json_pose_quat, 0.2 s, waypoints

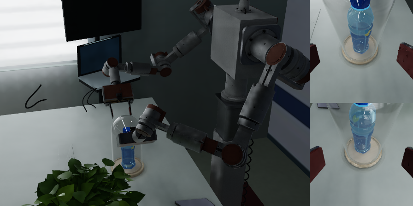R 534 -150 231, -1 76 -64, 100 1 -1, 84. L 535 136 237, 1 -77 -64, -100 -1 -1, 84. Base. Camera 787 1541 1128, -22 -87 -44, -97 24 0
{"right": {"position": [0.534, -0.150, 0.231], "rotation": [0.301, -0.639, -0.643, -0.295], "gripper": 0.084}, "left": {"position": [0.535, 0.136, 0.237], "rotation": [0.296, 0.641, -0.639, 0.306], "gripper": 0.084}, "base": [0.000, 0.000, 0.000]}

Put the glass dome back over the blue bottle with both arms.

{"done": true}
